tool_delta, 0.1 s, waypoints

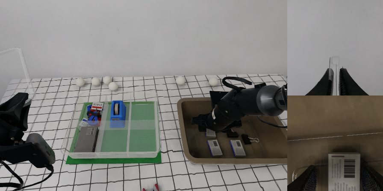R 210 527 340, 3 95 31, 100 0 -9, 45. L -264 276 254, 6 0 100, 0 100 0, 6. Camera 546, -2 73 69, 100 3 0

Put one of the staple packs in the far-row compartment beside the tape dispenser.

R499502501499500502483 L500500500499500499494
